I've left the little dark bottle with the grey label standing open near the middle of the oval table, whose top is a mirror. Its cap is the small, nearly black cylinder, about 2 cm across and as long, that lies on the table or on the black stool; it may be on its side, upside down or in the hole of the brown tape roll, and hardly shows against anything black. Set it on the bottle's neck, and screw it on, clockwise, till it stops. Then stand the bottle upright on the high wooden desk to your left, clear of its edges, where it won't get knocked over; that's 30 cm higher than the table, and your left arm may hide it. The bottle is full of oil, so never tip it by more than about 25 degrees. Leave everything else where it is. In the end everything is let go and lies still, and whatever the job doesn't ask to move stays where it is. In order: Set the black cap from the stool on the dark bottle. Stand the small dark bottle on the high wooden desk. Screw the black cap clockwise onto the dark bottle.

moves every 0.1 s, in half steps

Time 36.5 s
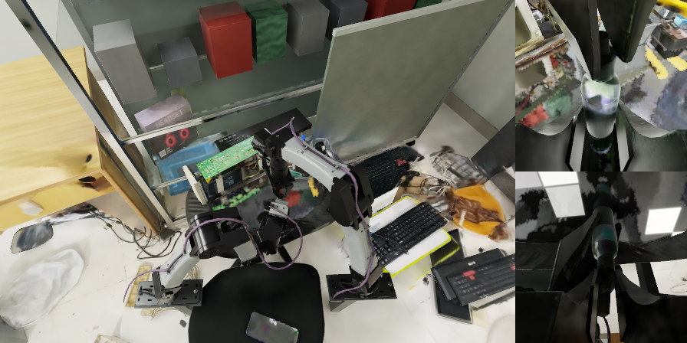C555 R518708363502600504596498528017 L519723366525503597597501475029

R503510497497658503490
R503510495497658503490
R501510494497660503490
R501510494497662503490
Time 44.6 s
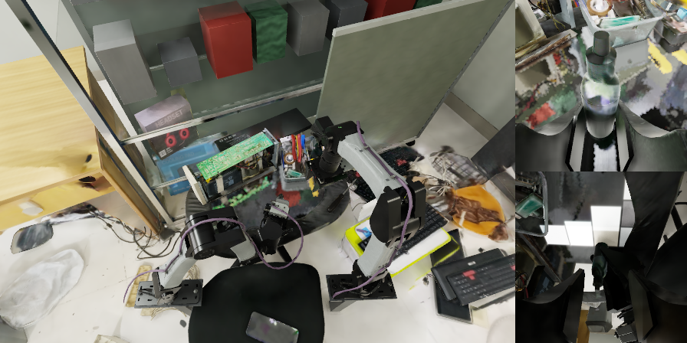C555 R546697367501600506536506407048 L517722365526506596596506474029

R568488471490474498500 L459384499505496489490
R553486473492478498500 L452374505506494485490
R539484474494480501500 L441382507505494487490
R528482476496484501500 L435392507505492489490
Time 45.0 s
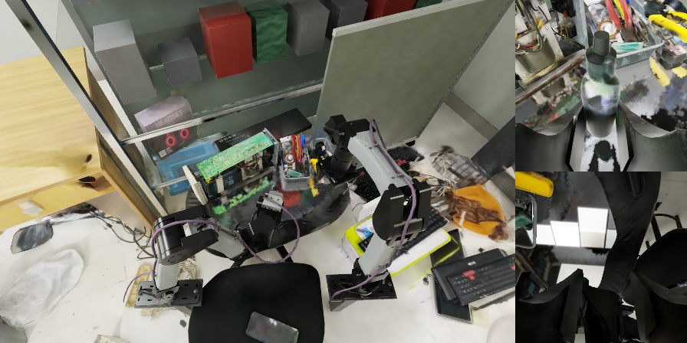C555 R555697366502600502544501410050 L511707365526506596596505473029

R517482479498488501500 L449420507504494491490
R508482483500492502500 L447424506505494489490
R499482485501494502500 L437426506504494491490
R499482487 L422412507507492489490
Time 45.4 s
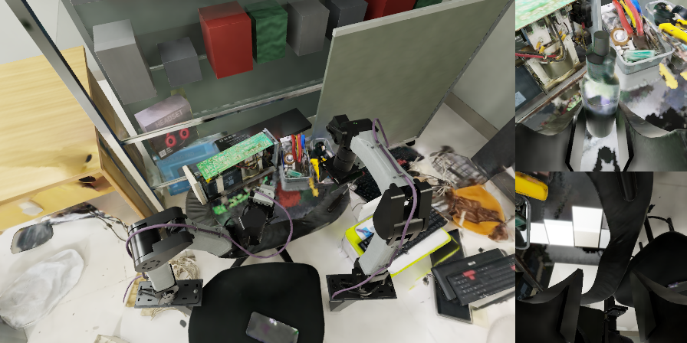C555 R557697365502600501547500412050 L504700365526507596596506474029

R499482487 L441416507508492485490
R498484489 L441416507507494487490
R497490493 L437424506506494491490
R499496498 L422418507506494491490
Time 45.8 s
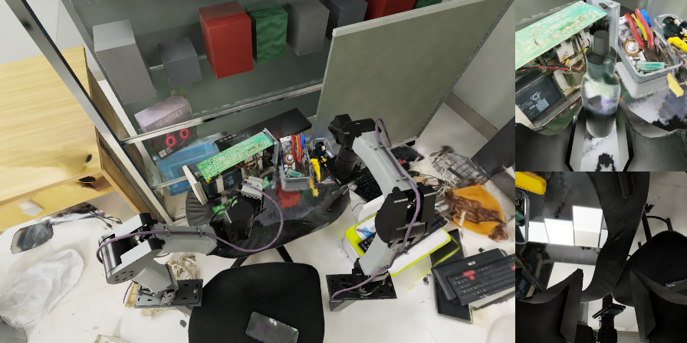C555 R557695364502600502548501412050 L496691366524507597597504475029

L437426504507494489490
L440428502506496491490
L436432502506496493490
L425420505506494493490
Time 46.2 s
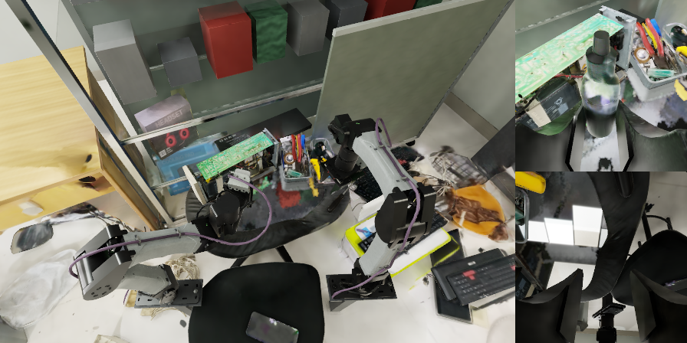C555 R557695364502600502548501412050 L487683367523507597597504476029

L440426502509494490490
L442424501509496490490
L442420503508496492490
L429402506511496490490
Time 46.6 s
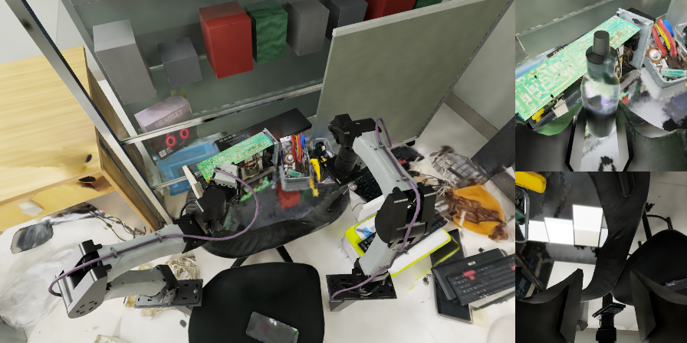C555 R557695364502600502548501412050 L480680367523510597597505477029

L445400506513496487490
L448394504514496485490
L446398502513498489490
L431388505513496489490
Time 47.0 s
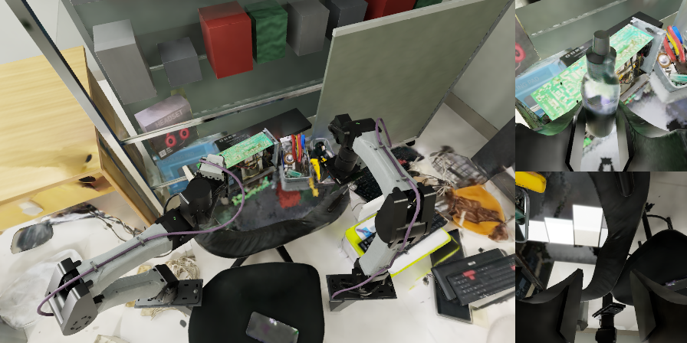C555 R557695364502600502548501412050 L471673368521511597597505478029

L447396500516496485490
L449394498517498488490
L445398498517500490490
L428386502517496490490
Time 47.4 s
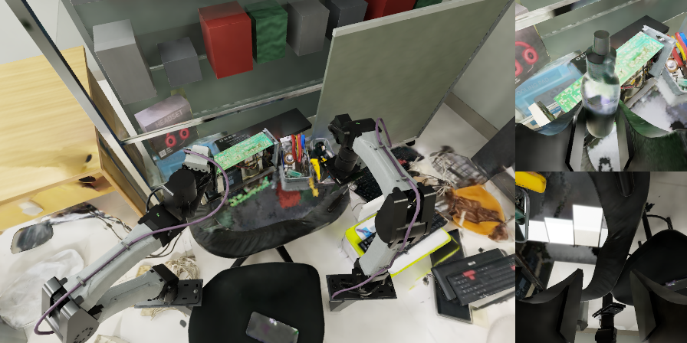C555 R557695364502600502548501412050 L461664370519513597598503480029

L445390498519498488490
L450388493521500488490
L446392494519500490490
L431384496519498490490
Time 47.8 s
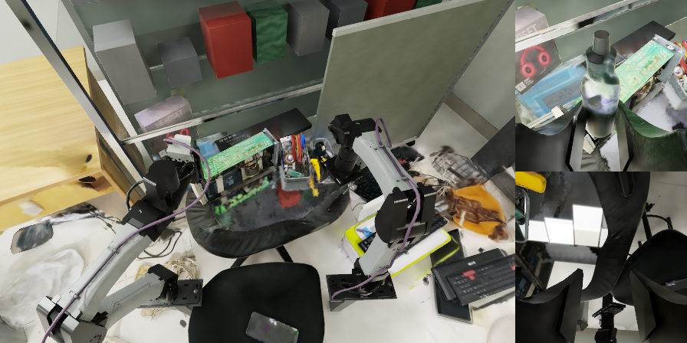C555 R557695364502600502548501412050 L452656371518514597598502482029

L448390492523498491490
L452392487524500493490
L444396485522498495490
L425386489524492495490
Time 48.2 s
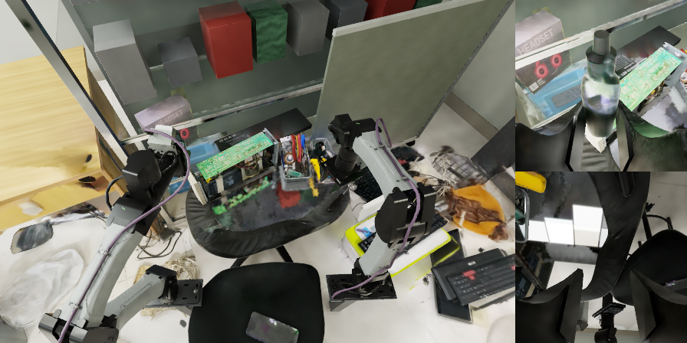C555 R557695364502600502548501412050 L443649372515514598599499485029

L445392487526494496490
L450402486523494497490
L442410486521490499490
L421404488523484499490
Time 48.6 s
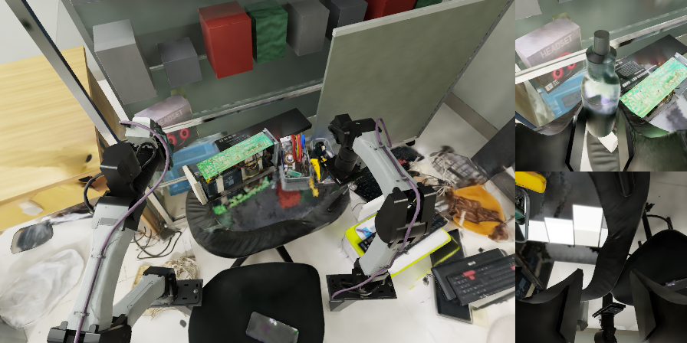C555 R557695364502600502548501412050 L433642371510514599600498490029

L441410488524488502490
L446416485524486503490
L438418485522484503490
L417414485524476503490
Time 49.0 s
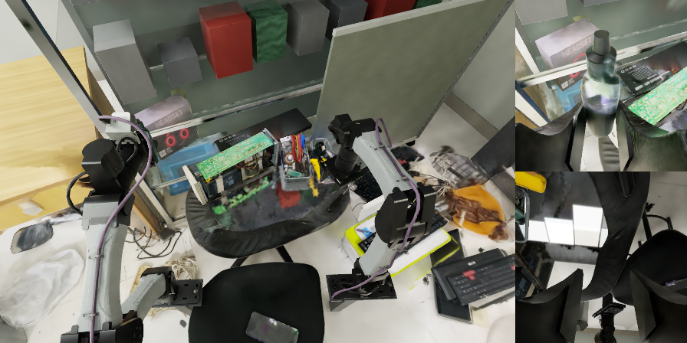C555 R557695364502600502548501412050 L422638371501514599600497499029

L434416485525480506490
L441422482525480508490
L433424480523476507490
L412422480522468509490
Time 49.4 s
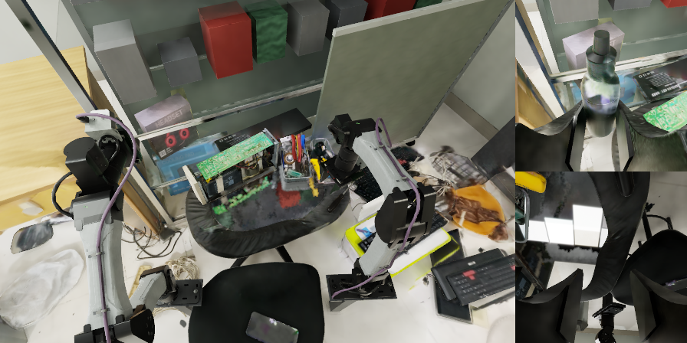C555 R557695364502600502548501412050 L412636370492514599600496509029

L408420479524464512490
L410420479524466512490
L411420477524466514490
L406422480524464514490
